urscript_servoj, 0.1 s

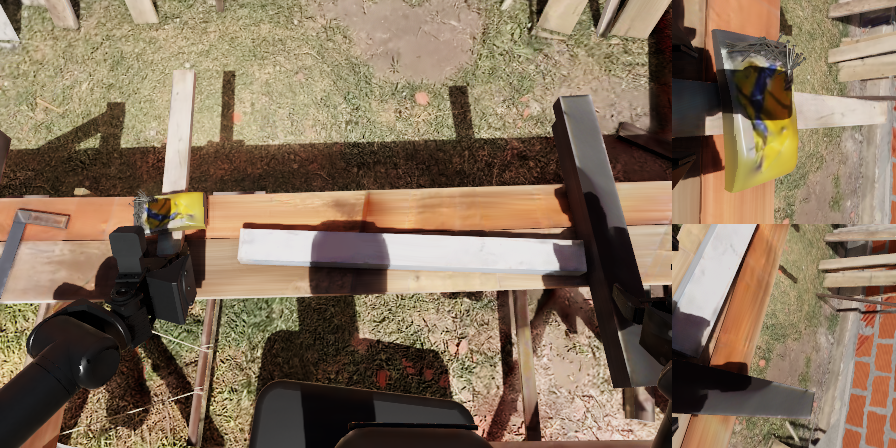R joints 11 -30 -42 -143 19 81 87, 358 -433 193, 75 30 -59, 37 -93 -1, 105. L joints -42 91 -73 -121 97 11 31, 455 389 34, 74 1 -67, 1 -100 0, 70. Camera 159 60 1014, 33 -1 -94, -2 -100 0
servoj([0.1977, -0.5250, -0.7272, -2.4903, 0.3347, 1.4128, 1.5214]) # right
rq_move(0) # right
servoj([-0.7326, 1.5830, -1.2708, -2.1089, 1.6877, 0.1914, 0.5460]) # left
rq_move(85) # left

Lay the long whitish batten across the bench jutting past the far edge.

servoj([-0.7549, 1.6135, -1.2294, -2.2097, 1.6694, 0.2881, 0.5115]) # left
rq_move(0) # left
